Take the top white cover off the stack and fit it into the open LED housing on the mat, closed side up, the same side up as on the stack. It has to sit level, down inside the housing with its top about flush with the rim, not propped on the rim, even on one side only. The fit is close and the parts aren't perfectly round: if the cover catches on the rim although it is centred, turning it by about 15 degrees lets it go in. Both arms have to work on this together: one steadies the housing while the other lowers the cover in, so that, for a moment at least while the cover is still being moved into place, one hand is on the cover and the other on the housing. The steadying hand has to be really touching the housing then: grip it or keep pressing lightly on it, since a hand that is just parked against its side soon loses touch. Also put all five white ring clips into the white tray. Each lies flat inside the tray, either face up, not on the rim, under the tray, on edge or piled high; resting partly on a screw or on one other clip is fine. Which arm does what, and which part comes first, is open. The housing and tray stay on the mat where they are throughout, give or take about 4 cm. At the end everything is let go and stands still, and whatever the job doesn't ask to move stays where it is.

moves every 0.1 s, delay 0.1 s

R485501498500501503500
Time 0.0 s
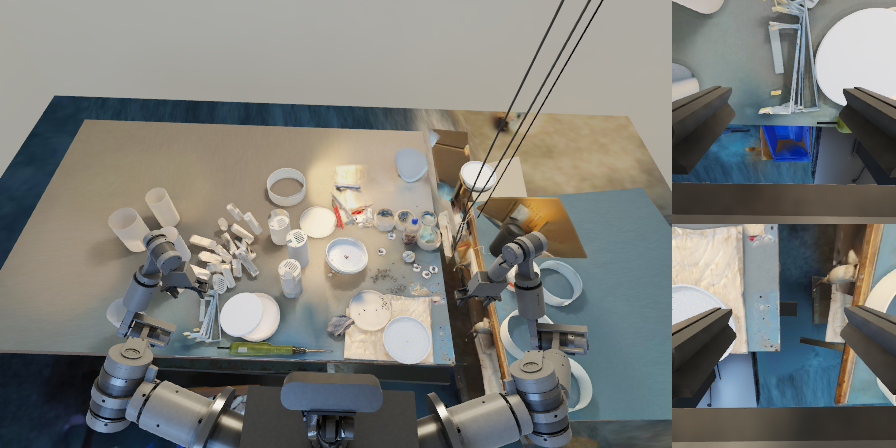C556 R621814378499600500600501499075e654779337 L382813383499600497600501498075e355781345

R467502499501502507500
R449504498502503510496
R436505496502504512500e476513500
R432505495502503513494e477513498
R432505495502503513500
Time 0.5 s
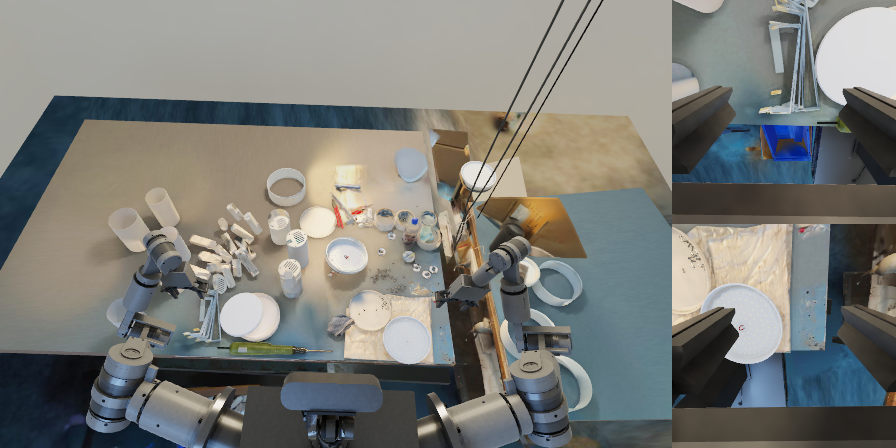C556 R596816376483599503598517492070e643786336 L382813382499600497600501498075e355781345

R431505495501504513495
R431504495501504513500
R432504495502504513495e472517486
R432504494502504513500e473516483
R432505495502504513495
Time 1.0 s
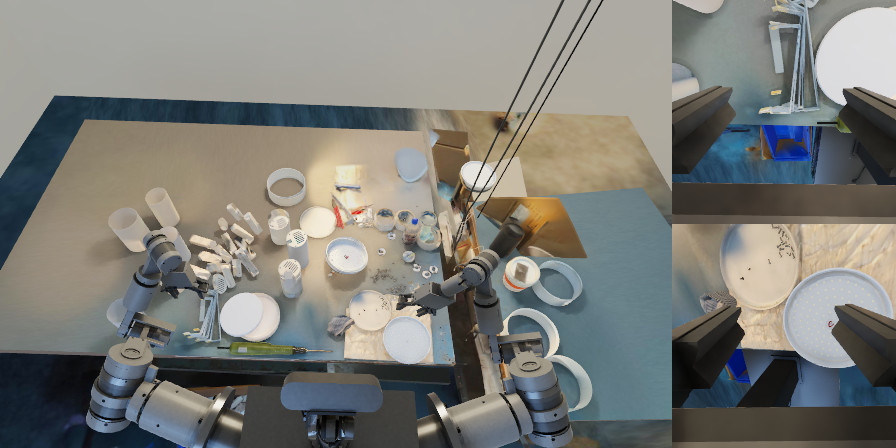C556 R564819374464593508592537485064e628794331 L382813382499600497600501498075e355781345

R432505495502504513500
R433506496501504513495
R432508496501504513500
R433510497502504513495
R434510498502503513500
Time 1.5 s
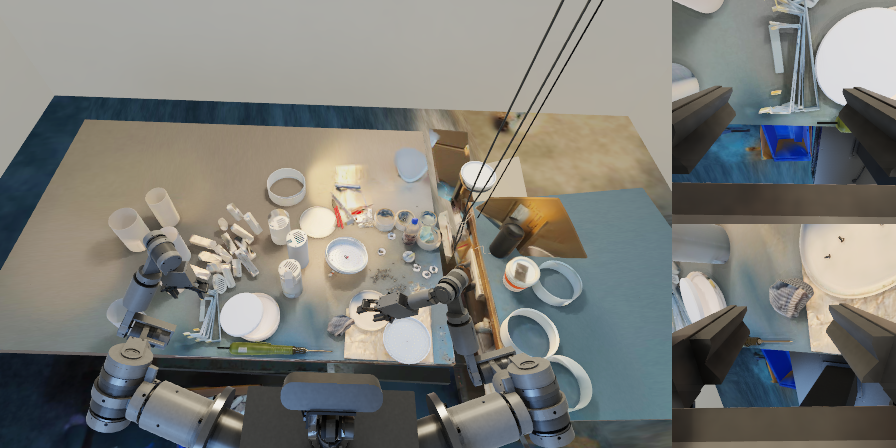C556 R528824372445582514580557481058e612803318 L382813383499600497600501498075e355781345

R434512499502503512495
R434513499503502512500
R435513500503502512500
R436514501503502511500
R436515502503502511495
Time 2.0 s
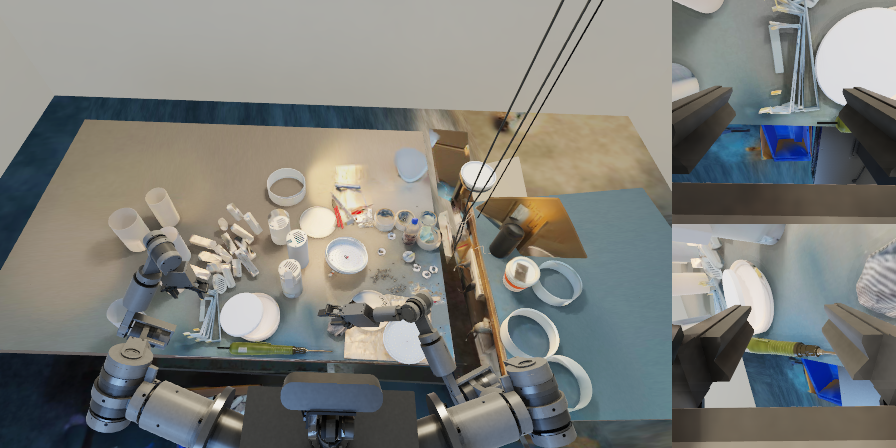C556 R493832372429567521565574481053e599807302 L382813383499600497600501498075e355781345

R436517503503503512495
R436517502503502512494e484498497
R436516502503502511500e484496508
R443515504503502510500
R447512504502502510500
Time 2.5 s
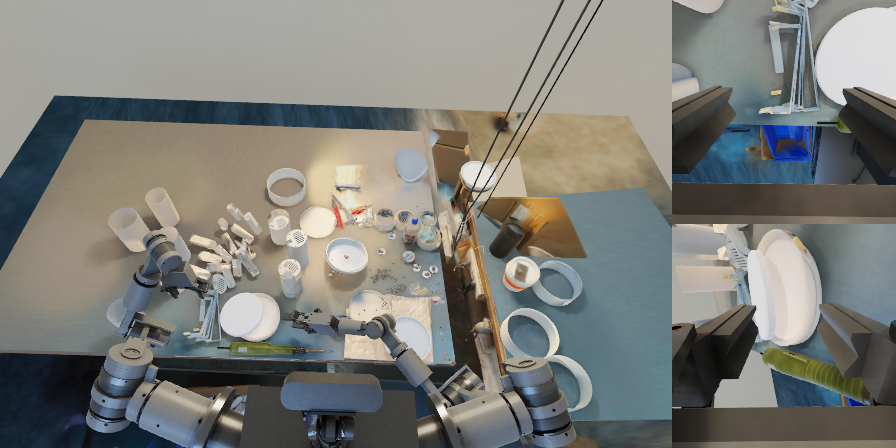C556 R460844373418551526549586485046e588806299 L382813383499600497600501498075e355781345

R459510506501502506500
R470508508500502503500e485491522
R475506509e489491525
R478504510
R487500506
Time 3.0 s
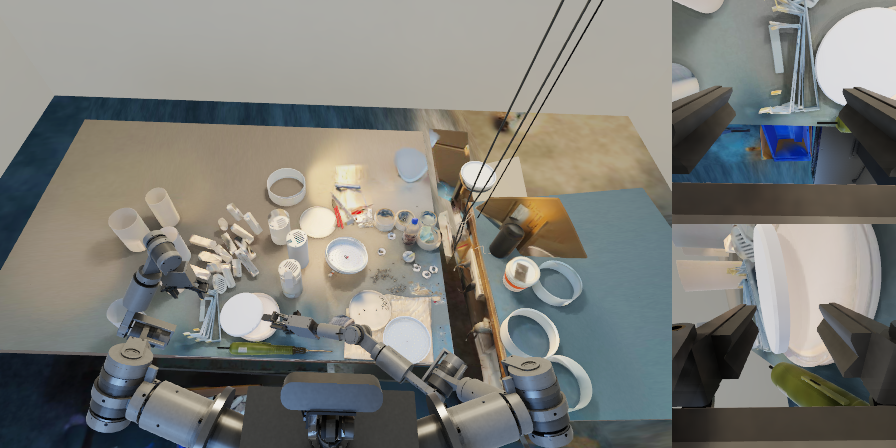C556 R441850377415544529541590485046e579802307 L382813383499600497600501498075e355781345

R500500500
R500500500500500500500
R498502500
R497498503
R499499502
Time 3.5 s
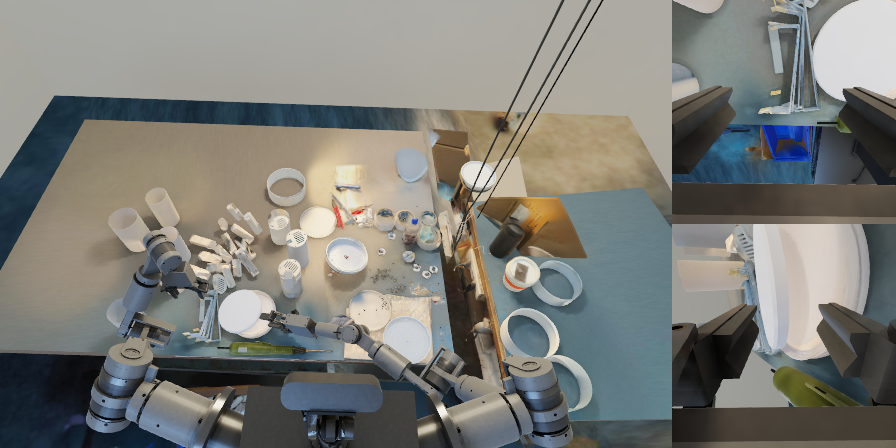C556 R441850377415544528541590486045e578801309 L382813383499600497600501498075e355781345

R499498501
R499498501
R498498502
R498498502
R499498501
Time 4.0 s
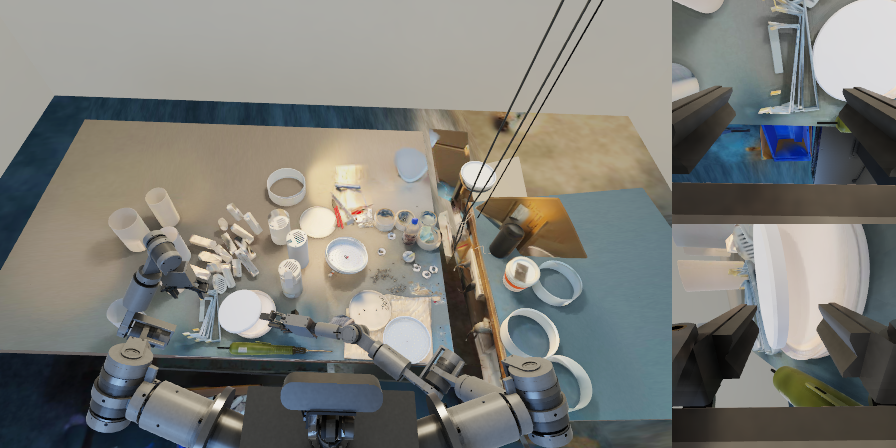C556 R441850377415544528541590486045e578801309 L382813383499600497600501498075e355781345

R499498501
R499498502
R499498502
R498499502
R502499499 L504506500500499500490
R506498496 L508512501500498500490
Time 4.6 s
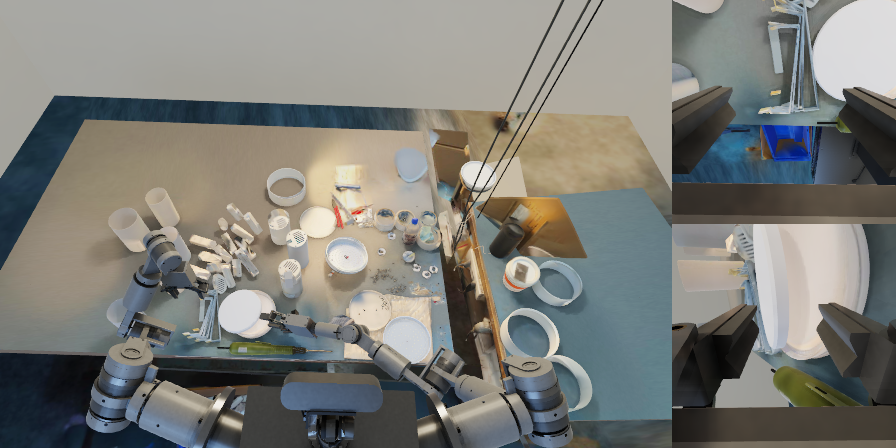C556 R441850376415544528541590486045e578801309 L382814383499600498600501498074e355782345

R507499496 L513518501501498500476e491501491
R507499497e512504502 L516523501501497500483e489501489
R504493499e510502505 L516526500500496500473
R500486502 L517527500500496500485
R499489502 L517526500501497499474
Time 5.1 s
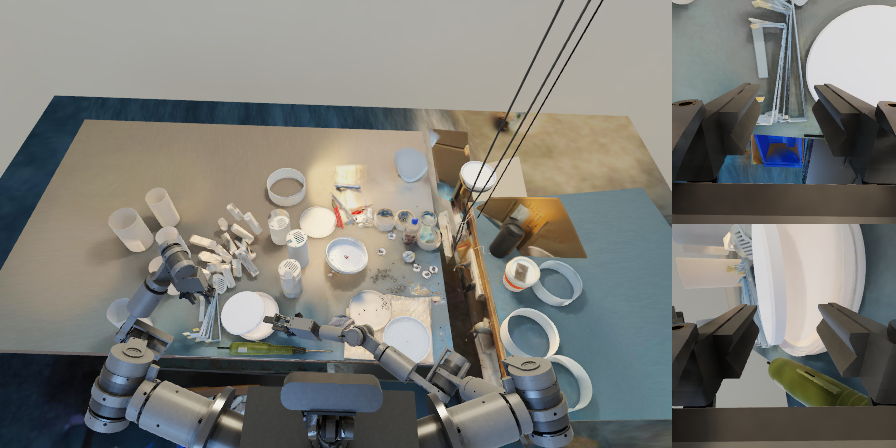C556 R445850373415545528543589485045e583803308 L391826383499600499600501505029e355785340

R499495502 L517526501501497499485
R498497502 L514524500500497500481
R498497503e504499510 L511522500500497500493
R498496502e505499512 L508523500501498500492
R499498502 L506524500
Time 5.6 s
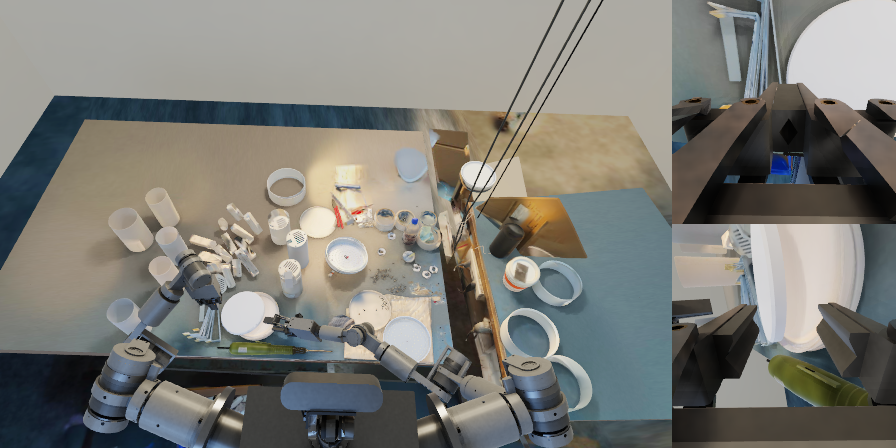C556 R445850373415545528543589485045e584803309 L398839384500600500599500510000e358790334

L503525499
L501525499
L500523499
L500521500
Re505499509 L500511500
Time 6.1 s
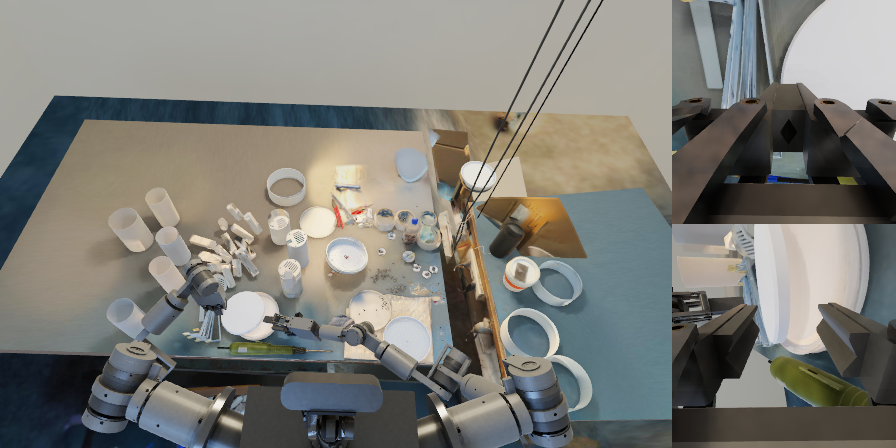C556 R445849373415545528543589486045e585803310 L399851384500600500599500511000e357792329

Re505499508 L500503499
L500500500
hold
hold
hold
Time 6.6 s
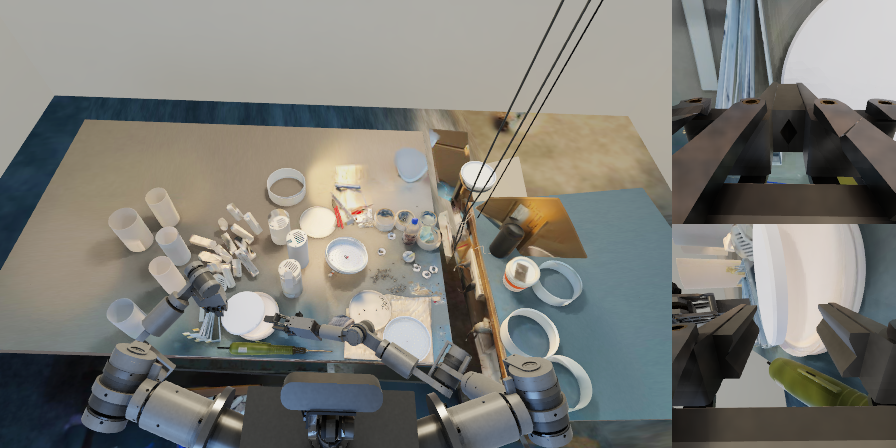C556 R445850374415545528543589486045e586803312 L399853383500600500599500511000e357793328

hold
hold
hold
hold
R497497502 L498507503
R494494504 L497513506
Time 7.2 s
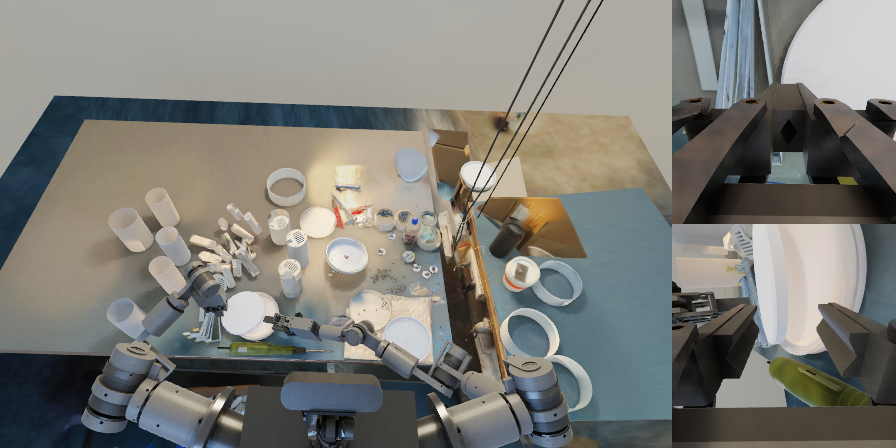C556 R445849374415545528543589486045e585802313 L399854384500600500599500510000e357793328

R492495506 L498511505
R491496507 L499508503
R492498506 L499507501
R492499505500501501500e497494514 L500506500
R496500503e500496511 L500503500
